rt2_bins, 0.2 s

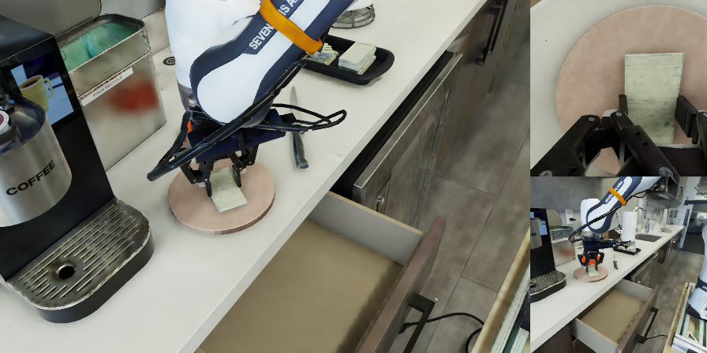R 543 187 227, -1 1 -100, 48 88 0, 49. Camera 108 590 790, 47 -56 -68, -79 -61 -5

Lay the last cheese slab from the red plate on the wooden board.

0 128 128 128 128 128 128 230
